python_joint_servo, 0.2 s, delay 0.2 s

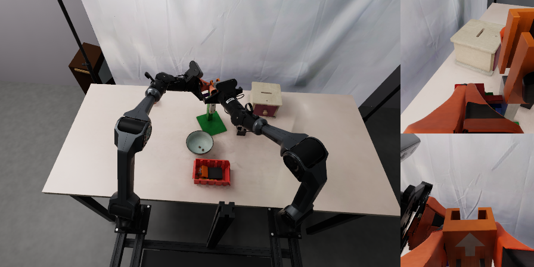R joints 35 105 -71 34 -19 -31, 474 -14 279, 89 39 -22, 40 -92 0, 39. L joints -14 125 -106 -71 52 91, 514 13 238, 36 -83 -42, -92 -39 -1, 0. Camera -193 48 943, 54 0 -84, 2 -100 2
right.servo_j([0.616, 1.841, -1.244, 0.595, -0.329, -0.544])
right.gripper.move(0.039)
left.servo_j([-0.248, 2.188, -1.842, -1.232, 0.914, 1.591])
left.gripper.move(0.000)

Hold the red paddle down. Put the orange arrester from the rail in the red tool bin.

right.servo_j([0.616, 1.838, -1.239, 0.586, -0.341, -0.532])
right.gripper.move(0.000)
